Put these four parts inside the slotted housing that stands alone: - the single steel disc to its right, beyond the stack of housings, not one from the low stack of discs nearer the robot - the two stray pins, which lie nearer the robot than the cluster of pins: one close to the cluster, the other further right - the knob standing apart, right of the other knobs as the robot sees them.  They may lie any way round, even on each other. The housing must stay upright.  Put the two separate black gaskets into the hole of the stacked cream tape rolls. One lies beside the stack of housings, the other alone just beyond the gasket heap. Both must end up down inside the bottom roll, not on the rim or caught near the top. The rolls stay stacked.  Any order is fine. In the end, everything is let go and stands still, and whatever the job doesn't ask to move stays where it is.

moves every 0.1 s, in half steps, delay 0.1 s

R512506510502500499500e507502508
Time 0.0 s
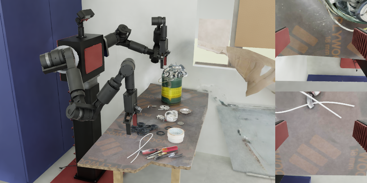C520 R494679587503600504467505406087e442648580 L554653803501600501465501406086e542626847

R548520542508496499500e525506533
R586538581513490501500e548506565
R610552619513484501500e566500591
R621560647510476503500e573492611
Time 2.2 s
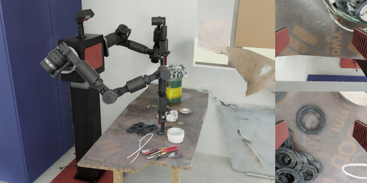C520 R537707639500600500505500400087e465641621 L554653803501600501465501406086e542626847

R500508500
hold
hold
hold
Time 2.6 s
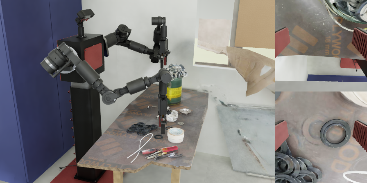C520 R537707639500600500505500400087e465641621 L554653803501600501465501406086e542626847

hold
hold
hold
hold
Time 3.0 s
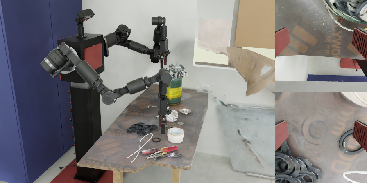C520 R537707639500600500505500400087e464641619 L554653803501600501465501406086e542626847

R494494472500492500500e497502474
R477480415502472499500e485508418
R458470375500458500500e471506381
R458474392498466501500e473502397
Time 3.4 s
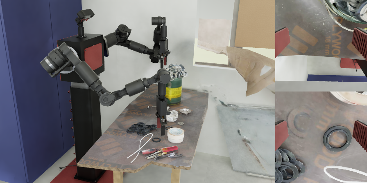C520 R532703623500600500527500404087e462642609 L554653803501600501465501406086e542626847

R480488446498486501500e486498452
R495498487
hold
hold
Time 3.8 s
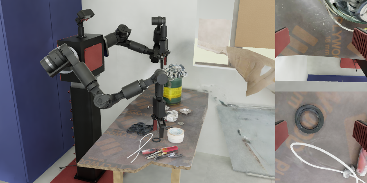C520 R530702618500600500531500405087e460642601 L554653803501600501465501406086e542626847

hold
R500512500e496506501
R500536500e488514502
R500542500e486516503
R498524501e492510501
R498506501
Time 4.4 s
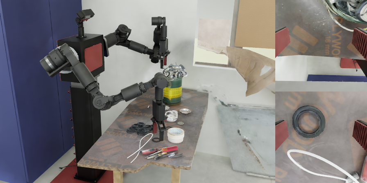C520 R530708619499600500531500405087e458644601 L554653803501600501465501406086e542626847

hold
hold
hold
R501504497500502500460
R503508497500502500460
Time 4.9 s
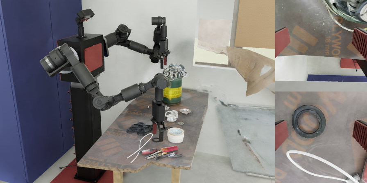C520 R530708619500600500531500405078e458644601 L554653803501600501465501406086e542626847

R502506499500500500460
R500502500500500500470
R500500500500500500489
hold
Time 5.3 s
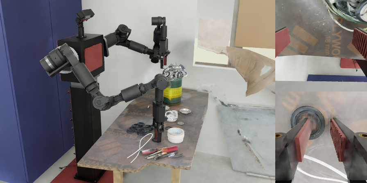C520 R530709619499600500531500405027e458644601 L554653803501600501465501406086e542626847

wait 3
R499504498
R500508500
R500512500
R500512500
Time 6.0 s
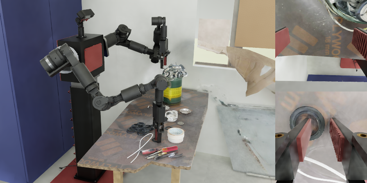C520 R531711619500600500531500405027e458645601 L554653803501600501465501406086e542626847

R498508501500500500479
R500502500500500500479
R500502500500500500488
R499502498498500501495
